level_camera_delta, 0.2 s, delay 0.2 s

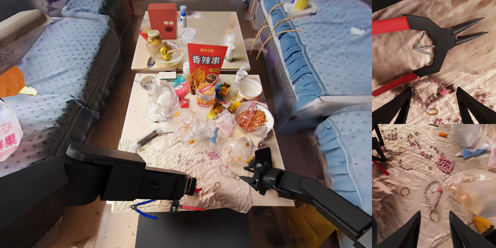R 226 678 162, -59 71 40, 56 0 83, 39. L -24 754 132, 3 99 10, -96 0 28, 63. Base. Camera 771, -1 87 50, 100 1 0

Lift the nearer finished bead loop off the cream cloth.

R500500500500500500501 L503500501500500499484
